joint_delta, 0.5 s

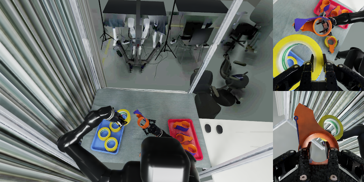R joints -34 -15 54 -72 -104 9 61, 399 28 312, 13 74 66, -78 49 -39, 33. L joints -81 57 -55 -115 17 1 -80, 348 161 418, 17 -51 -84, -85 -51 13, 23. Camera -67 69 1284, 62 3 -78, 6 -100 2

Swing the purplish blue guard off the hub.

R587578457406399477428540 L442504461502533505510477
